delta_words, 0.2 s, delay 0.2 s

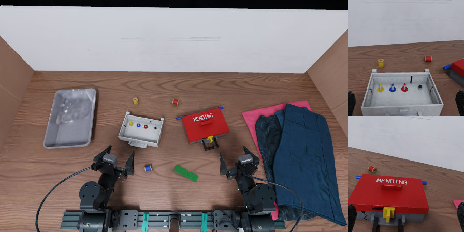R 230 681 190, -22 11 97, 96 -14 23, 91. L -189 683 194, 25 11 96, 97 -5 -25, 91. Camera 876, 1 89 45, 100 -1 0

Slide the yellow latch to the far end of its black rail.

R left 10 down 14 away 18 tipnear 12 tipright 2 close 61
